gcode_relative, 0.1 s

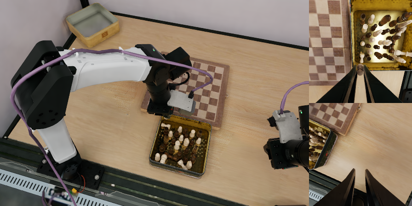R 176 -242 134, 37 17 -91, 42 -91 0, 20. L 233 62 84, -1 -23 -97, -100 -3 1, 12. Camera -119 6 725, 51 14 -85, 27 -96 0

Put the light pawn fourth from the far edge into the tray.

T1 G91 G1 X0.0 Y0.0 Z0.0 A0.0 B0.0 C0.0 S19.5
T2 G91 G1 X0.0 Y0.0 Z0.0 A0.0 B0.0 C0.0 S0.0
